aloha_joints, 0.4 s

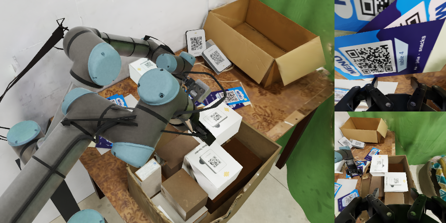R joints -71 -55 -111 -77 83 -164, 379 -269 431, 47 2 -88, 2 -100 -1, 88. L joints -86 -131 -83 -92 89 -181, 535 118 6, -59 -5 -81, 9 -100 0, 88. Camera -18 -615 1126, 41 50 -76, 77 -63 0
[-1.505, -2.287, -1.446, -1.613, 1.559, -3.160, 1.00, -1.246, -0.951, -1.937, -1.351, 1.445, -2.868, 1.00]

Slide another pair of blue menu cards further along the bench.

[-1.504, -2.283, -1.447, -1.615, 1.558, -3.159, 1.00, -1.246, -0.951, -1.937, -1.351, 1.445, -2.868, 1.00]
